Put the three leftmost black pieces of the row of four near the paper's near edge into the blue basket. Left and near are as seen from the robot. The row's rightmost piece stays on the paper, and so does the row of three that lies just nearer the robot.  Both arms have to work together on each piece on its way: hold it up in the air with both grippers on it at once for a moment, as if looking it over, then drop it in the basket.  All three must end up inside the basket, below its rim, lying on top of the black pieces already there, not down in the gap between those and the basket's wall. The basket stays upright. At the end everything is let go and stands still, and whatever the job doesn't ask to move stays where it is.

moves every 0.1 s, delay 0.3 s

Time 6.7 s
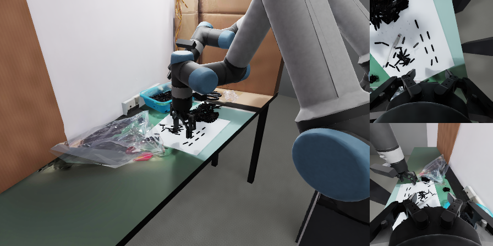C530 R486589493454564439421500561085 L494624441500600500554500416085

R500499500500500500460 L501505500500501500460
R500499500500500500460 L501509500500501500460
R500499500500500500460 L501512499500501500460
L502514499
R500499500500500500460 L501512499499501500460
R500499500500500500460 L502512499499501500460
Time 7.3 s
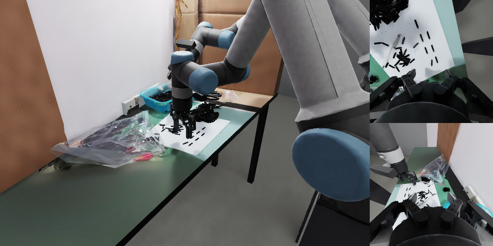C530 R486589493454564439421501561081 L494625441500600500554501416077

R500499500500500500469 L502511498499501500470
R500499500500500500474 L501511498499501500470
R500499500500500501478 L501510499500501500484
R500499500500500501488 L501510499
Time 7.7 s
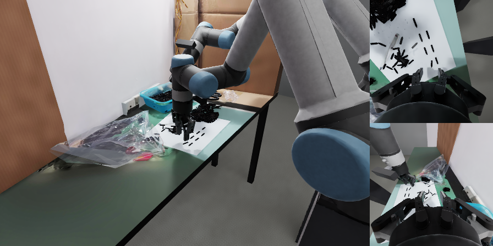C530 R486589493454564439421501561043 L494628441500600500553500415038

L501509499
R500500501 L501509499
L501508498
L501507498
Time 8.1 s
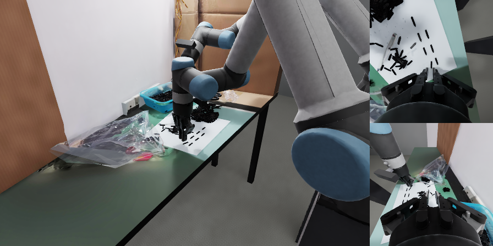C530 R485589493453564439421500561019 L494630441500600500552500415015

L501507498
L501506498
L501506498
L501506498
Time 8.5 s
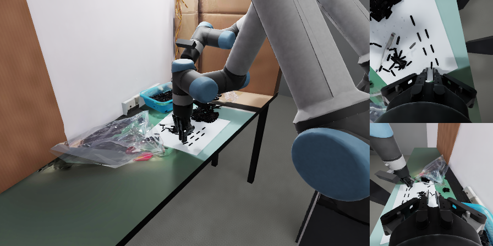C530 R485589493453564439421500561019 L494632441499600500552501415015

L501506498
L501506499
L501506499
L501505499
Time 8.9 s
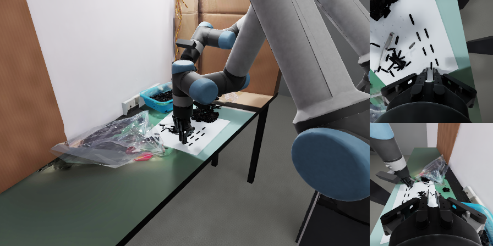C530 R486589493453564439421500561019 L494633441500600500552501415015

L500505499
L500505499
L500505499
L500504499
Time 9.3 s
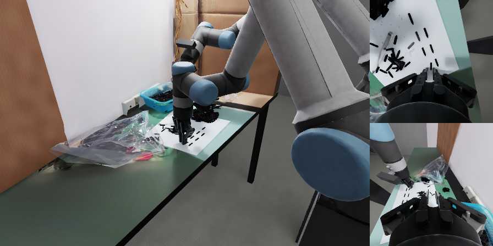C530 R486589493453564439421500561019 L494634441500600500552500415015

L500504499
L500503499
L500502499
hold
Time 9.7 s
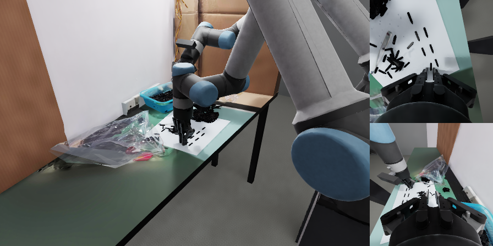C530 R486589493453564439421500561019 L494635441500600500552500415015

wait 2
L500501499500501499485
L500501500500501500485
L500500500500501500485
hold
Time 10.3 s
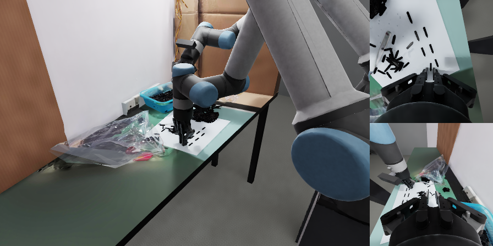C530 R486589493453564439421500561019 L494635441500600500552500415015

L500497498
L500497498500500500495
L500497498500500500495
L500498498
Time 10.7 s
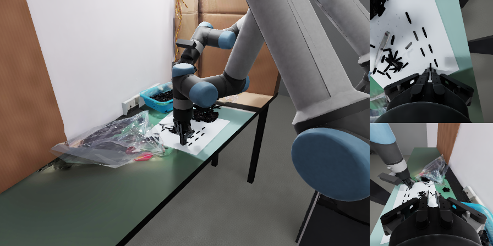C530 R486589493453564439421500561019 L495635441500600500551500414005

L500498498
L500498498
L500498498
L500491499
L500484499
L493469518504495495495
L487457537509491489495
L481447556514486484495
L476441568517484481495
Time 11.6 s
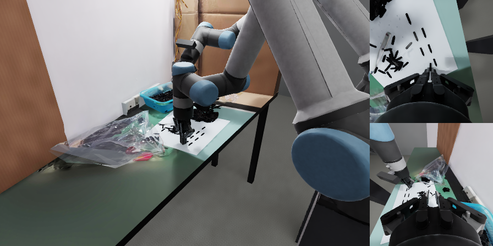C530 R486589493453564439421500561019 L495633440500600500551500414005

L480452556514487485495
L478450559515486484495
L477448561515486483495
L475443568517484481495
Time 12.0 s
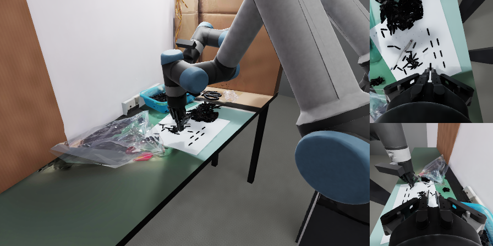C530 R486589493453564439421500561019 L491622451511599510559502420005

L480456554513487485495
L479453557514486484495
L480457553513487485495
L481458554513487485495
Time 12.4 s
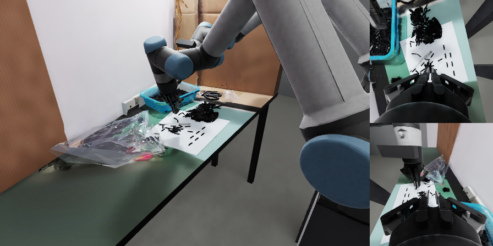C530 R486589493453564439421500561019 L486610465522594525569503427005

L485468541510490488495
L490479528507494492495
L494490516504496495495
L497497508502498498495
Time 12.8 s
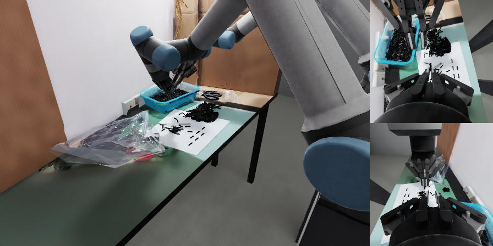C530 R486589493453564439421500561019 L482598478530588538577501436005

L498500504
L499502503
L499502502
L499502501
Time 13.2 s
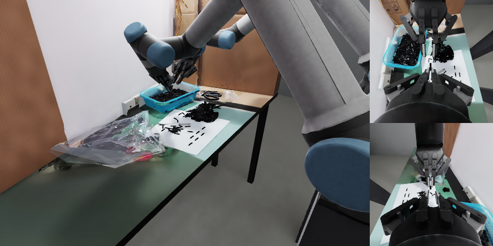C530 R486589493453564439421500561019 L480594483533584543579500439005

hold
hold
hold
hold
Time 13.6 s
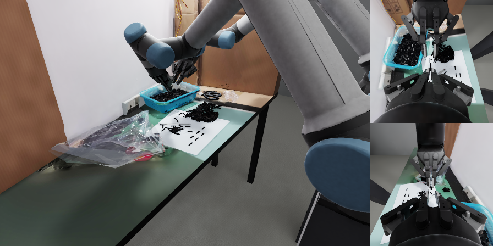C530 R486589493453564439421500561019 L480595484533584543580500440005

hold
R499501497
R497501495
R496502493
R496502492
R495502492
R496502492
R496501493
R497501494
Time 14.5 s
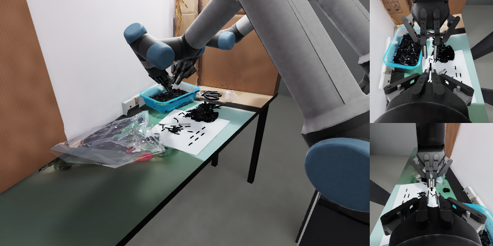C530 R485589492453564439421500561019 L479595484533584543580500439005

R497502495
R497502496
R497503496
R498503496
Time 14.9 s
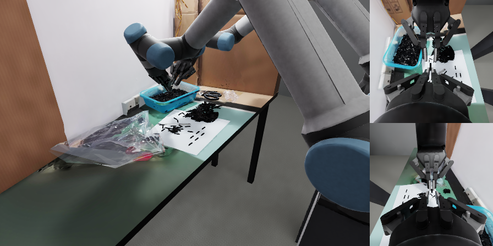C530 R484590490453564439421500561019 L479595484533584543580500439005

R498503496
R498503497
R498503497
R498503497
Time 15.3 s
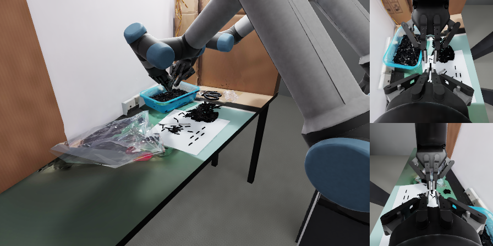C530 R483590489453564439421500561019 L479595484533584543580500439005

R498503497
R498502498
R498502498
R498502497
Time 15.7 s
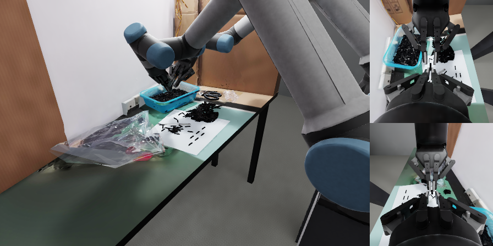C530 R483591488453564439421500561019 L479595484533584543580500439005

R498503497
R499502498500500500481
R500501499500500500481
R500500499500500500481
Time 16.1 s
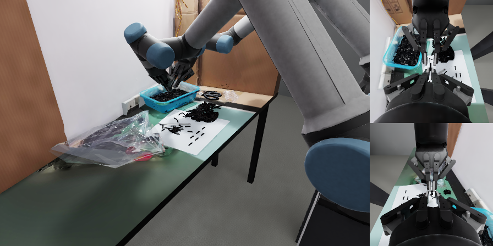C530 R482591488453564439421500561019 L479595484533584543580500439005

R500500500
R500500500500500500488
hold
R500500500501500500495
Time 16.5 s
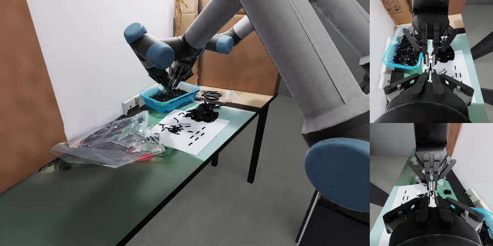C530 R482592488453564439421500561008 L479595484533584543580500439005

R500500500501500500495
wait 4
L501500501500500500514
L501500501500500500510
L501500501500500500510
L501500501500500500510
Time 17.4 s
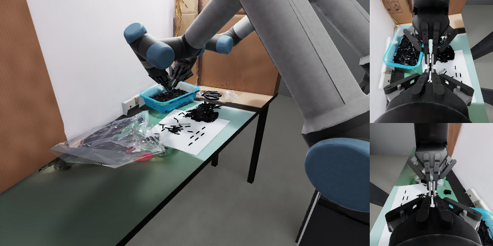C530 R482592488453564439421500561005 L479595484533584543580500439005

R503496504 L498495497
R506492507 L495490493
R505496512500501499495 L498495490499501501500
R503500515500503499495 L501500487497501502500
